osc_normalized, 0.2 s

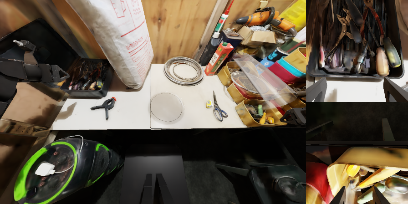R 344 -658 109, 8 -21 -97, 9 97 -20, 31. L 544 458 219, 67 0 -74, 1 -100 0, 67. Base. Camera 220 26 512, 51 -3 -86, -2 -100 2

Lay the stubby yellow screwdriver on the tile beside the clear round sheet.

[0.056, -0.108, -0.025, -0.006, -0.005, 0.000, 0.37, 0.000, 0.000, 0.000, 0.000, 0.000, 0.000, -0.35, 0.000, 0.000, 0.000]
